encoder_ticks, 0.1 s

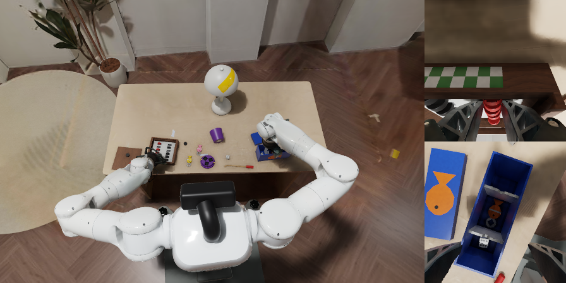R joints -11 -28 -5 -97 164 -15 -80, 422 -320 111, 8 -19 -98, -92 -40 0, 83. L joints 48 -24 -9 -100 95 -12 -25, 473 257 22, 68 -13 -73, 18 98 -1, 18. Camera -133 0 1251, 47 -3 -88, -6 -100 0
1923,1724,1990,943,3910,1877,1143,83,2593,1777,1946,908,3134,1912,1767,18

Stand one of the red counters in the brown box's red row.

1923,1724,1990,943,3910,1877,1143,84,2593,1779,1945,906,3132,1912,1765,4
